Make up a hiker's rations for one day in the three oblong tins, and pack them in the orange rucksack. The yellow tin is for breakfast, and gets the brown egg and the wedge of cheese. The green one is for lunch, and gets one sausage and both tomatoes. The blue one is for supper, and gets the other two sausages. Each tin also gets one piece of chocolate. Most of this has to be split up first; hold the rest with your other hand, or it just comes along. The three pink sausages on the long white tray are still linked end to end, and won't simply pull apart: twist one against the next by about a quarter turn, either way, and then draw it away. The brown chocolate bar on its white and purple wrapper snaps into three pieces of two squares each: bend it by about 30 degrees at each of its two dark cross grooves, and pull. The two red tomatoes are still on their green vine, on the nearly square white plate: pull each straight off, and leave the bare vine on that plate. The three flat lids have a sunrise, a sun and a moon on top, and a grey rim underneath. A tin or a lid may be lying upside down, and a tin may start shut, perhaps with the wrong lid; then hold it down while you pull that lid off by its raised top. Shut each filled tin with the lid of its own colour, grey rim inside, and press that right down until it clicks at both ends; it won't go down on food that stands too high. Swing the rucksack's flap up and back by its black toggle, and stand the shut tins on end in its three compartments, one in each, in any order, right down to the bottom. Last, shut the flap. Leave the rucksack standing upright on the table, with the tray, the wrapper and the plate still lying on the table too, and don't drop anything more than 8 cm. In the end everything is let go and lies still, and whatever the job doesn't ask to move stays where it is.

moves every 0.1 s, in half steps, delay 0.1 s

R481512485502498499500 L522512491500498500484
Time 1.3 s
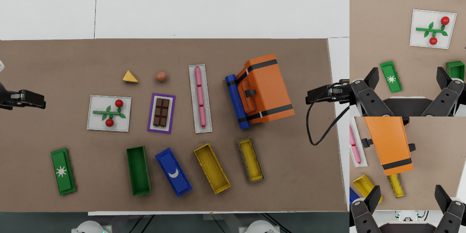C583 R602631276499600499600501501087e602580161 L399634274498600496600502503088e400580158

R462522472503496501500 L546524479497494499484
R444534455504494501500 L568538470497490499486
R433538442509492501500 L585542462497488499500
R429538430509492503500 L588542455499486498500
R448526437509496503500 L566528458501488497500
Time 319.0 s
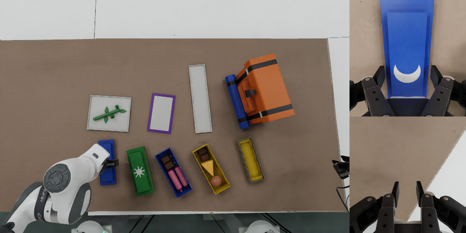C583 R652680231512599508587486547031e606579119 L426714226500600499599500510071e409578133

R570500507 L500500500500500500460
R592500510 L500498500500500500460
R598500517 L500496500500500500460
R599504521 L500492500500500500460
R574508522494502496500 L495472497501498497460
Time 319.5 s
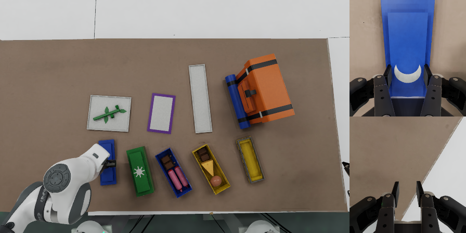C583 R661679230510599510587487547031e607579119 L426714226500600499599500510050e409578133

R552510523494502496500 L492450496
R535510522494500496500 L496422489503494497490
R525508519495500497500 L505398484504490494490
R523506518495500497500 L512398479506490494490
R522506516 L540404474508488491490
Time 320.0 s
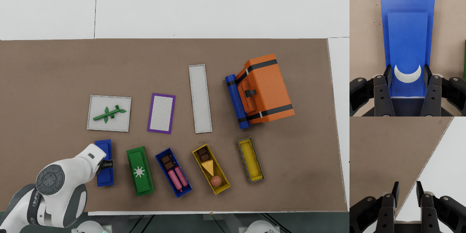C583 R666679231510599510587486548031e608578123 L424707226499600500599501512051e410578127

R519508515 L568416470507486489490
R516510510 L586424468506486487490
R508510506 L602436469506486486490
R501506504 L609446473506486486490
L613452474506486486490
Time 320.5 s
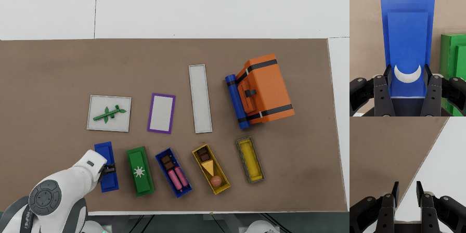C583 R670681233512599507587486548031e609577128 L434695223501600505598498521051e410581113

R494496500 L589462478503490489490
R495494497 L591466477503490489490
R494494496 L596468478502490487490
R494496496 L608468478504488486490
R494496496 L592472479502490487490
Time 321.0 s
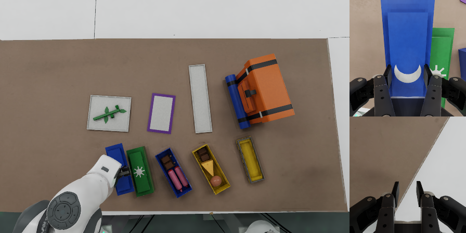C583 R670681233512599507587486548031e609577129 L448691222503600508596495528051e411582110

R494496496 L597476481502490487490
R494496496 L602480484504490486490
R496496495 L613484485503488484490
R496496495 L598488485501490485490
R496498495 L601494486500490485490
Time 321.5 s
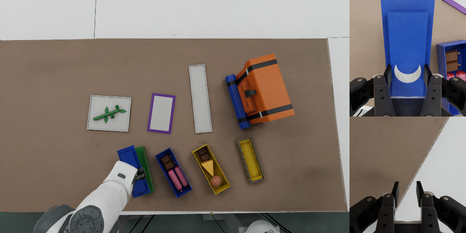C583 R670680234512599508587486548031e609577128 L463688220504599513594492534051e412583109

R496502495 L608500490499490484490
R496504493 L619504491499488484490
R496504495 L603504492497492484490
R497504497 L599508495498490486490
L591512502498490486490
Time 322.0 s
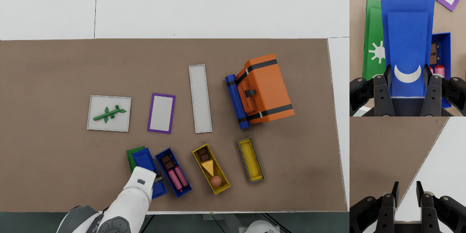C583 R669680233511599508587486548031e609577128 L478689218507598517591487540051e414582113

L587514503498490488490
L579512504497492490490
L563508505496494493490
L553506508496496493490
L545504509498498494490
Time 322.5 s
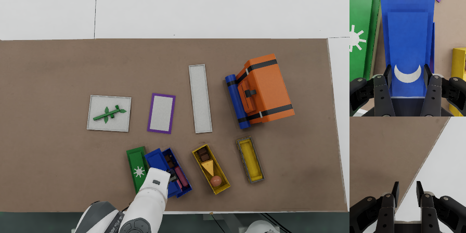C583 R669680233511599508587486548031e609577128 L490693218510598518588483544051e417581119

L540504508498498494490
L537504505
L535504504
L533502504498498494490
L533502504
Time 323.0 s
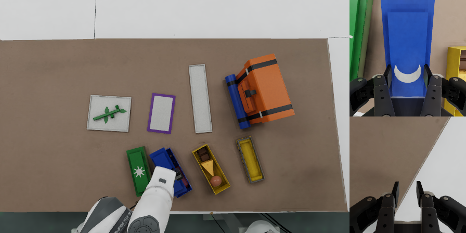C583 R669680233511599508587486548031e609577128 L495695218510598519587482545051e419580124

L531502505
L527498504
L522496503
L518494505
L516494503
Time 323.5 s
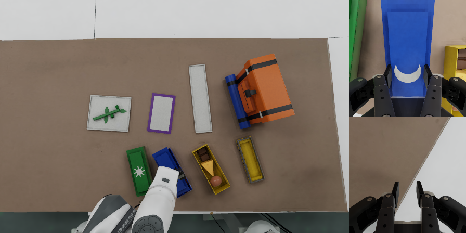C583 R669680233511599508587486548031e609577128 L497696219511598519587481546051e419580127

L516494503
L513496502
L509498501
L504500501
hold
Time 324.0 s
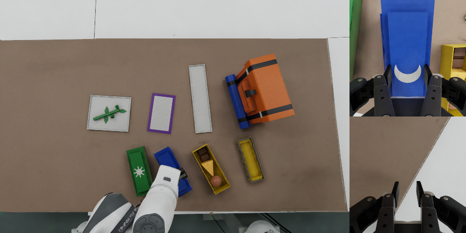C583 R669680233511599508587486548031e609577128 L499695219513598518587480546051e419580128

hold
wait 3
L497504499
L497510499501498502490
L497516499
L497522499
